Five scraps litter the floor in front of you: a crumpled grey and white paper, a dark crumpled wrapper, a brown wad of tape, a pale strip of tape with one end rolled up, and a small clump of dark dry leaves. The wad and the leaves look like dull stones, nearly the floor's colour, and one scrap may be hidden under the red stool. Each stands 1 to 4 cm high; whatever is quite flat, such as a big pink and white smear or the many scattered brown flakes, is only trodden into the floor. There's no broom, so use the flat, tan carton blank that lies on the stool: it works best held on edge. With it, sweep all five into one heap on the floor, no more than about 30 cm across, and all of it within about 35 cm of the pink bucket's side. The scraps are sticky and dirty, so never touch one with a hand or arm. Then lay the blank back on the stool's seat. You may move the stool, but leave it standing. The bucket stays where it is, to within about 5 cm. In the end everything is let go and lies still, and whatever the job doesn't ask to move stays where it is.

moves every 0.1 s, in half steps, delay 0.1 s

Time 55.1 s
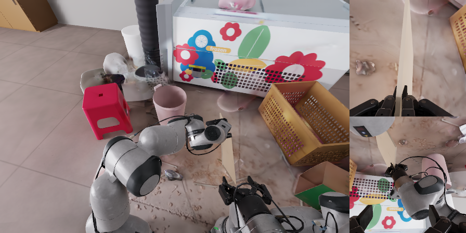C550 R558643297500553585400500500089e656666260 L579713383540580544591459492009e466614297

L357516483494472502491
L356518474494472502491
L362518466494474502491
L362518455494474502492
L363518446494474502492
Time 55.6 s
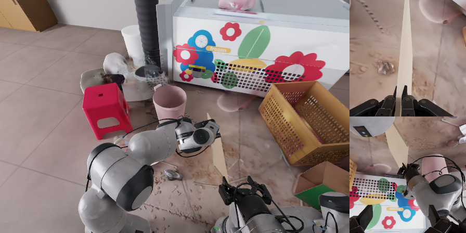C550 R558643297500553585400500500089e656666260 L562712382535580549591459502008e461608286

L365520441494474502492
L366522437494474502492
L366524432494474502493
L369524433494474502493
L367524434496476501493
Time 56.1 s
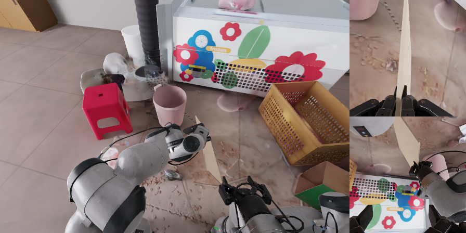C550 R558643297500553585400500500089e656666260 L545711375530580552590458512007e458604271

L367524434496478501493
L370526437496480501493
L368524449494488502493
L368524459494494502493
L376526469494498502493
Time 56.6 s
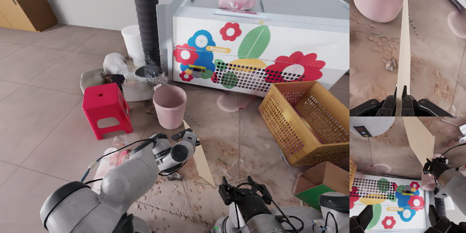C550 R558643297500553585400500500089e656666260 L527711367525580554589458520007e452602256

L379528485496506501493
L384528498496514501493
L386526508494516500493
L387526516494520500493
L388526520494522500493
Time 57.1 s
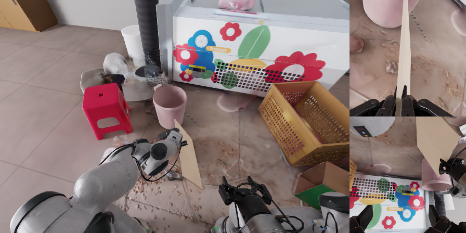C550 R558643297500553585400500500089e656666260 L509711369529580552590459512007e438603254

L391524523494522500493
L392522521494518500493
L392520521494514500492
L394518518494512500492
L395516515494506500492
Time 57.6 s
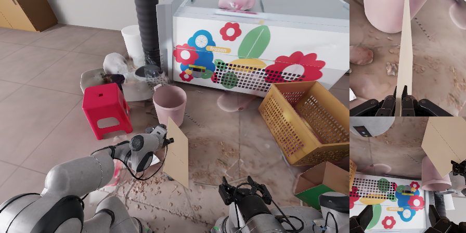C550 R558643297500553585400500500089e656666260 L492712375536580548591459500009e420606257

L392514514494500500491
L398514512494496502491
L396514513494492502491
L388514514497488503491
L406512511497490503491
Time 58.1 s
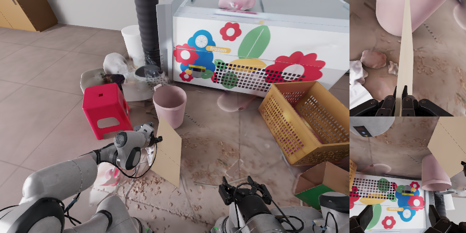C550 R558643297500553585400500500089e656666260 L476713377538580546591458499009e409611254

L412512511498490505491
L421510510498490505491
L435506509498492507491
L448502509498494507491
L469496509498494507491
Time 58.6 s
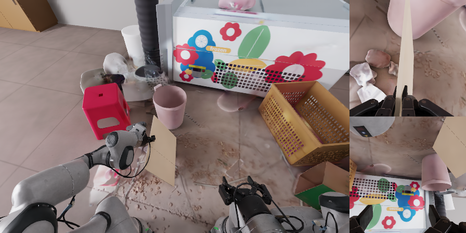C550 R558643297500553585400500500089e656666260 L466713378537580547590457503009e407613250

L486490507498496507491
L503480508498496507491
L515472507500494504492
L526460507500494504493
L533454509499492503494
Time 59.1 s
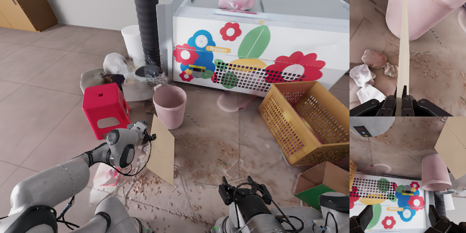C550 R558643297500553585400500500089e656666260 L469710379536581547591458502006e407612249

L538448510499492503494
L542444510501494502494
L533454509500494500494
L524462506500494500494
L510476505499494498494
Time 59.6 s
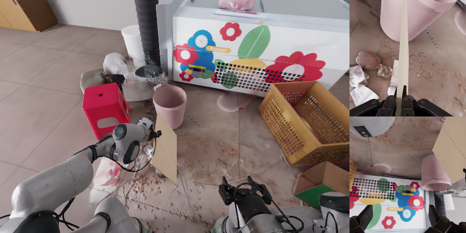C550 R558643297500553585400500500089e656666260 L476702380534581547592460503006e410611248

L504484505499494498494
L500490504499494498494
L501490504499494498494
L501490504499494498494
L501490504501494497494e500500496
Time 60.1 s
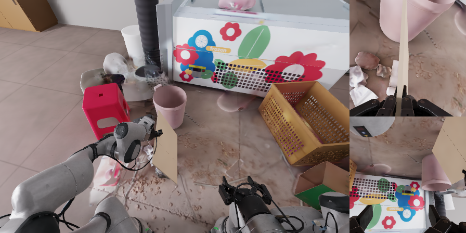C550 R558643297500553585400500500089e656666260 L477700380533582547592461503006e410611248

L500492504e499500498
L499494503
hold
hold
hold
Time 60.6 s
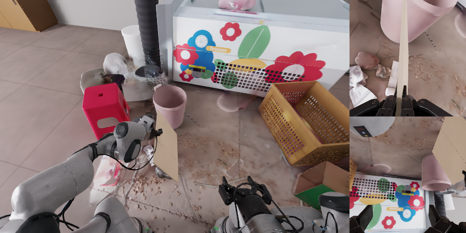C550 R558643297500553585400500500089e656666260 L477699380533581548591460506006e410611248

hold
L497496497500506500494
L492492495500510500494
L482486485500522500494
L473482480500532500494
L468478471499546498494
L470476464500554496494
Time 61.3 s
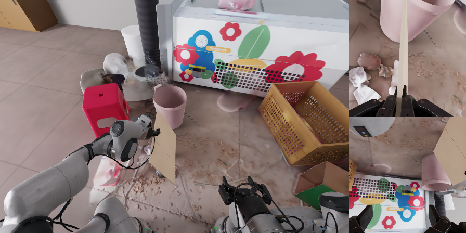C550 R558643297500553585400500500089e656666260 L473698379535582545592461499006e406614246

L476478458500560494494
L481482456500564494494
L489486453500566494494
L493490453500566494494
L498492454500566494494
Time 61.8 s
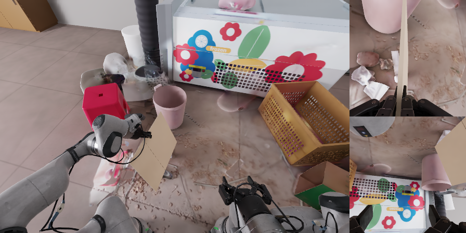C550 R558643297500553585400500500089e656666260 L465695372547583531587462470006e391626242

L500496455500566494494
L504498454500566494494
L508500452500566494494
L511502449500566494494
L512504446499566492494
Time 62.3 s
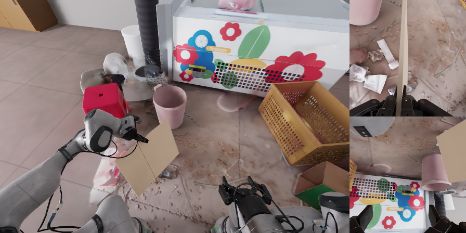C550 R558643297500553585400500500089e656666260 L461694364554583512571462442006e382636243

L513506442499566492494
L514510439499566492494e474530544
L516516439499566492494e475526543
L517522436497564492494
L518534446497556492494
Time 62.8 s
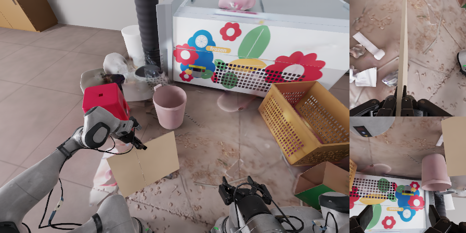C550 R558643297500553585400500500089e656666260 L460697353555583492547461420006e378641247

L518542455497548492494
L516552473497536492494
L515558484497528492494
L516556492499520492494
L518554496500516494494
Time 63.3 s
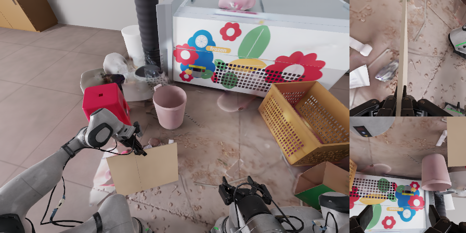C550 R558643297500553585400500500089e656666260 L460704348552583480530460413006e376643251

L520544501500512494494
L521538505502510493494
L524538508502510493494
L526540512500512494494
L527540522500512496494
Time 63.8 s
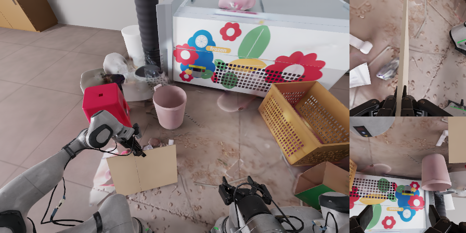C550 R558643297500553585400500500089e656666260 L457709349553582479529460413006e375644253

L530542529500512496494
L532540541501514497494
L533538550501516497494
L537534561502518499493
L542532572502518499493
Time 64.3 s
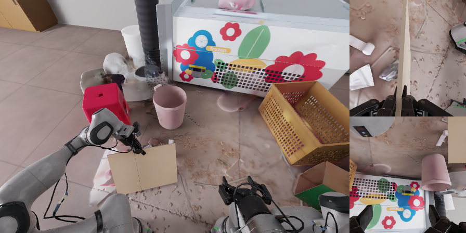C550 R558643297500553585400500500089e656666260 L457711354554581477525458413007e374645259

L546528583504520499493
L547526592504520499493
L550524601506522498492
L552520611506522498491
L553516619506522498491e555490642
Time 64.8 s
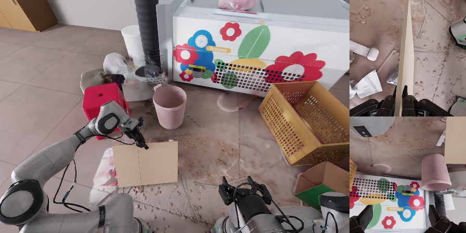C550 R558643297500553585400500500089e656666260 L460713365551581470516457411010e376645276

L553512625506522498490
L544510601506518500490
L541506600506518500490
L539504601508518499490
L538504603508518499490
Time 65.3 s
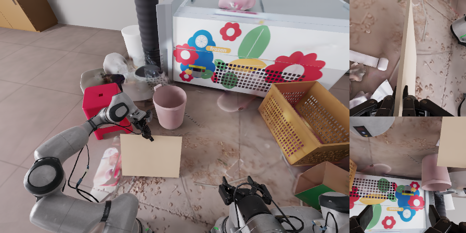C550 R558643297500553585400500500089e656666260 L467714380548580465507457410011e383646296

L538504603506520500490
L537504593506518500490
L531504584506516500490
L524500564506512498490
L516498549508510497490
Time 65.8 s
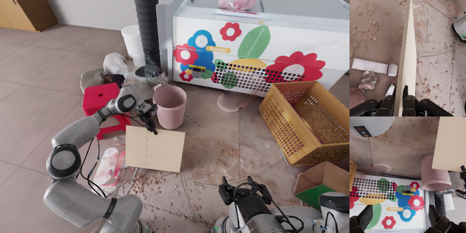C550 R558643297500553585400500500089e656666260 L472714392545581461500456410011e392648309

L512492526508508497490
L507488506508508497490
L506478487506506498490
L505468473506506498490
L505456456504506499491
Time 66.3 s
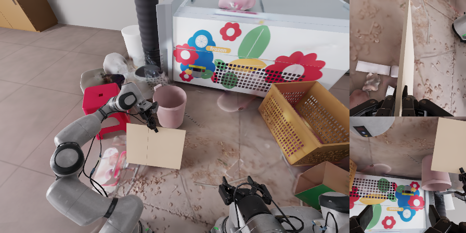C550 R558643297500553585400500500089e656666260 L473711394545581462499458409009e393648311

L506450442504506499492
L507450438503506501494
L511450432501506502494
L513462438496506501494
L516472445496506501494
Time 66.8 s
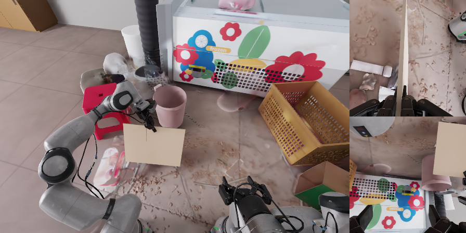C550 R558643297500553585400500500089e656666260 L471702388545582464498461408006e389645304

L516486456494506502494
L517492464494506500494
L517496470494504500494
L516496475496504500494
L517496477496504500494
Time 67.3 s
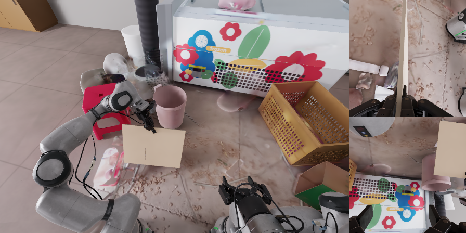C550 R558643297500553585400500500089e656666260 L471700384544582464498461408006e389643301

L517494477496506500494
L513496483496506500494
L507498489
L500502496
L496504500
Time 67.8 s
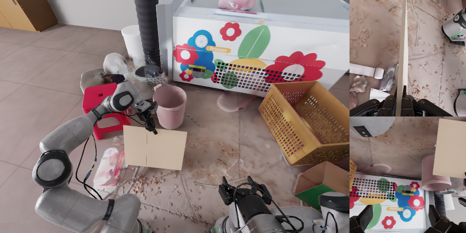C550 R558643297500553585400500500089e656666260 L473699381544581462497459409006e390641301

L494504502
L497504503
hold
hold
L503496503
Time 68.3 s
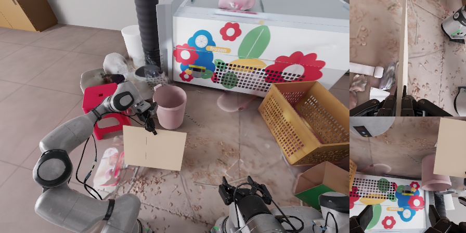C550 R558643297500553585400500500089e656666260 L473700381543581461496459409006e390640300

L503496503
L503496503
L503496503
L503496503
hold
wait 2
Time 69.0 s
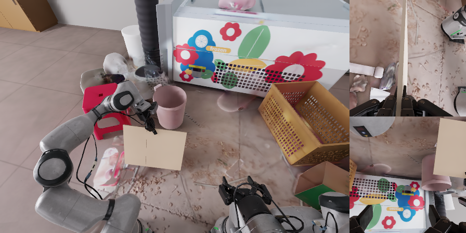C550 R558643297500553585400500500089e656666260 L473699381543581461496459409006e390640301

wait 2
L496496500504498500494
L491490499509496501494
L477476500520494503494
L464462501531492508494
L449450502545490511494
L439448501553488517494
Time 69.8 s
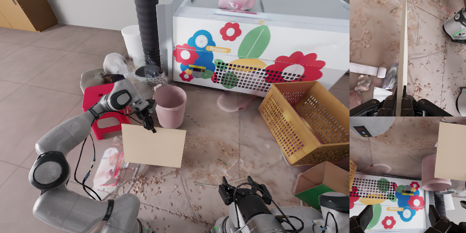C550 R558643297500553585400500500089e656666260 L471694382544583467497465406006e389638296

L436446500559488521494
L435448498560488523494
L441448501560488525494
L443448502560488525494
L448444504560488525494
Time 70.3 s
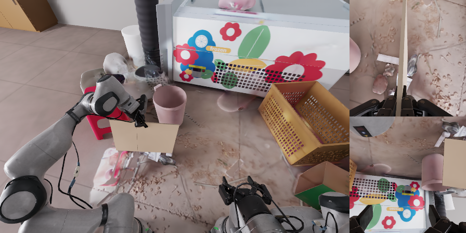C550 R558643297500553585400500500089e656666260 L459680382538592498505496400006e383634276

L451440505560488523494
L455434506559488521494
L457428505561488520494
L460424506561488520494
L462420506561488520494
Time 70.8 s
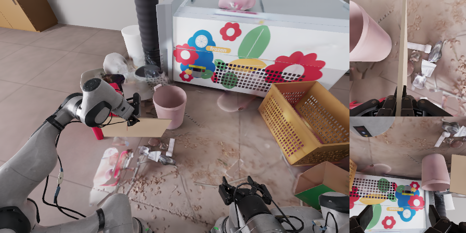C550 R558643297500553585400500500089e656666260 L449667383524592530510528405006e382633258

L464418507561490522494e505514398
L467416510562490524494e511512402
L467420514561492526494
L468422516562494528494
L463436527560498529494
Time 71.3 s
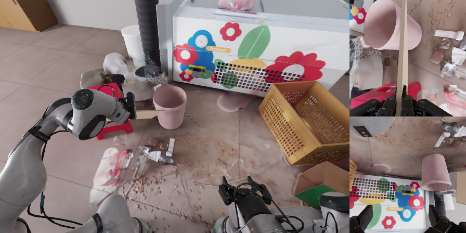C550 R558643297500553585400500500089e656666260 L440651386510580559510558419006e383635244

L459448534560500529494
L451476541556506524494
L447496547552510519494
L457510539543512514494
L462520535540516511494e490528474
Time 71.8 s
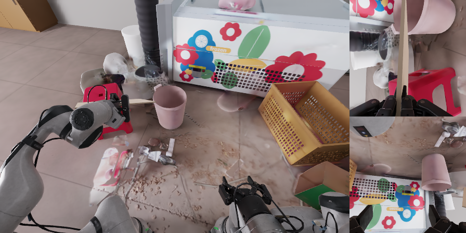C550 R558643297500553585400500500089e656666260 L427645395498560580502580440006e383637236

L468524533538518510494e487528481
L466526534537518508494
L484516519531516508494
L485514518530516506494
L484510521532518505494
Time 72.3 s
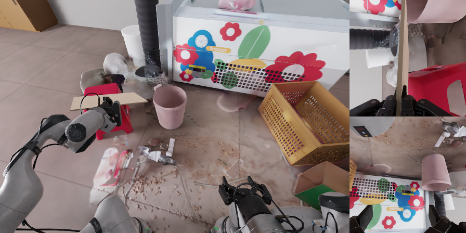C550 R558643297500553585400500500089e656666260 L414654403501548588498588452006e379643236

L474516529535518502494
L487508524530518502494
L489510528530518500494
L488512532530520500494
L483518536532520499494
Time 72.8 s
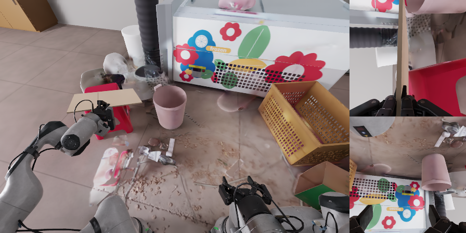C550 R558643297500553585400500500089e656666260 L403661408503537593496593463006e375651238

L476522539533522498494
L473522538535522498494
L488512530533520498494
L487508528534520500494
L487506528536522499494e475584548
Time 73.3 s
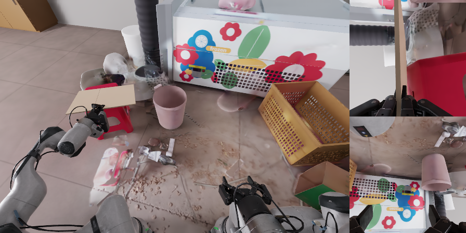C550 R558643297500553585400500500089e656666260 L390670415508526596498597474006e368664245

L477508530536522499494e480576554
L469510531539520501494
L469510531539518501494
L471506530538518499494e490554572
L490490519532516501494e495536555
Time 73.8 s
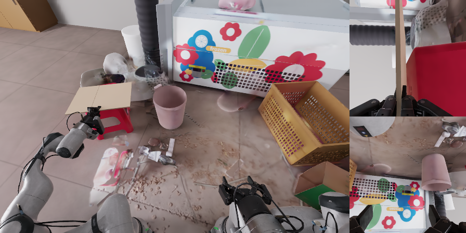C550 R558643297500553585400500500089e656666260 L379680422514513598499599487006e365677253

L497486516528514500494
L503482514526512501494
L511474507523512500494
L515478505520512501494
L520482503517512500494
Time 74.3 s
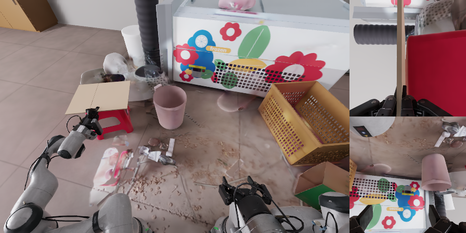C550 R558643297500553585400500500089e656666260 L373686427516505599500600495006e364681261

L523482500515510501494e500508523
L526482497513510501494e500506517
L528484494511510500494
L527490492511510500494
L529490491511510500494
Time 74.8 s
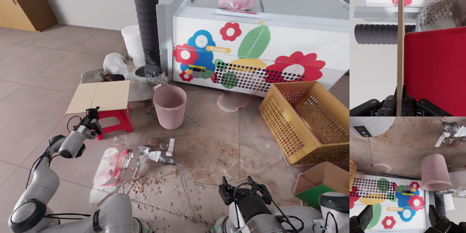C550 R558643297500553585400500500089e656666260 L371688429517503599500600496006e365682264

L529494491509510501494
L529498491509510501494
L529500491506508500494
L529502491506508500494
L529500491506508500494
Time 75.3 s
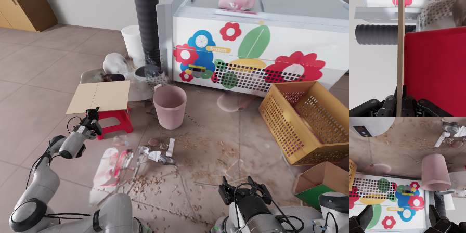C550 R558643297500553585400500500089e656666260 L371689429517503598500600497006e365683265

L529500491506508500494
L529500491506508500494
L529500491506508500494
L529500491506508500494
L529500491506508500494
L529500491506508500494
L529500491506508500494
L529500491506508500540
L530500489506508500540
L530500489506508500540
L529490487507508502540
L524482478509508501537
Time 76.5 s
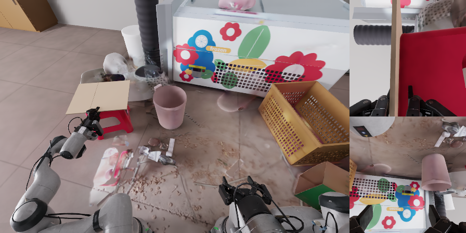C550 R558643297500553585400500500089e656666260 L372691429518503598500600497029e365684265

L512480470506506500529
L501478446506504500520
L492480422504504500511
L490476404
L492474396
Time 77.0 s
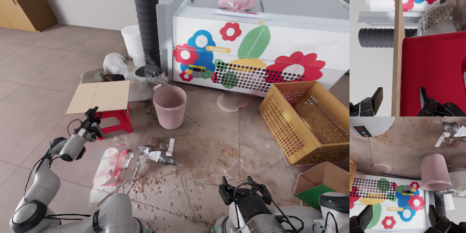C550 R558643297500553585400500500089e656666260 L372690424520499598501600500063e365684263

L498474403
L510478428495504504500
L513464427495504504500
L516448422495506504500
L517452432495506504500
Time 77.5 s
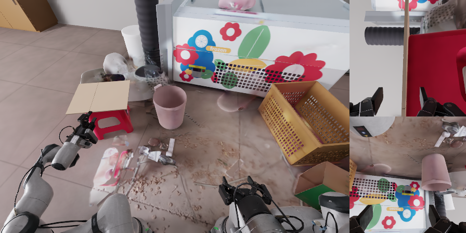C550 R558643297500553585400500500089e656666260 L368687412519497598502600502062e365681252

L517464447493504505500
L519476465493504505500
L525482476495504504500
L525484480497504503500
L523484481
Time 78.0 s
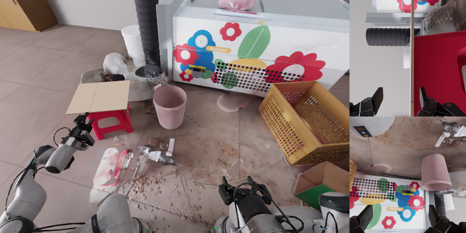C550 R558643297500553585400500500089e656666260 L368684407519499598501600501062e366674248

L516486481
L507488485
L500492489
L499496496
hold
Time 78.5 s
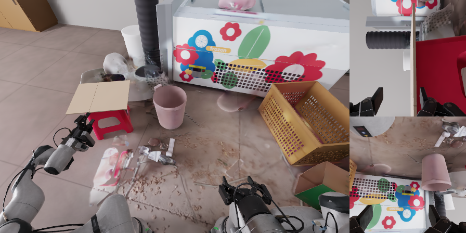C550 R558643297500553585400500500089e656666260 L370682405521501598499600500062e367671246

L500498504
L500498504
L500500504
L500500504
L500500504
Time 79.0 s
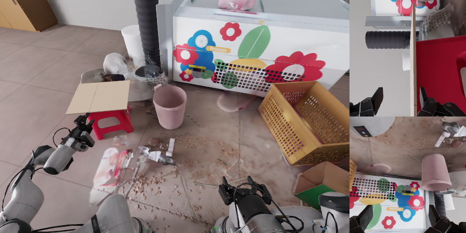C550 R558643297500553585400500500089e656666260 L370682404521501598500600499062e367670246

L500500504
L500500504
L500500504
L500500504
L499502503
L497502503
L496502501
L496502501
L496502501
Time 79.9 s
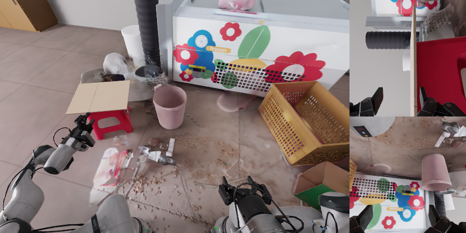C550 R558643297500553585400500500089e656666260 L371682405521501598500600499062e367670246

L496500501
L496500501
hold
hold
hold
